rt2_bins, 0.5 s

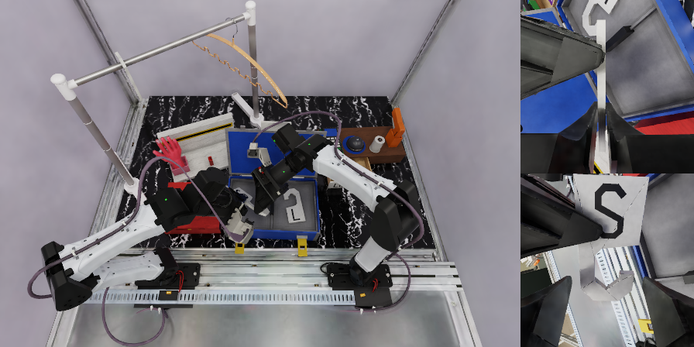R 166 8 192, -32 73 -61, 62 -32 -71, 76. L 171 63 202, 22 -70 -68, -56 48 -68, 7. Camera -171 12 947, 50 0 -86, 0 -100 0

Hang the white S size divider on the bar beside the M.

0 135 115 140 127 131 130 27 128 128 127 128 129 128 255
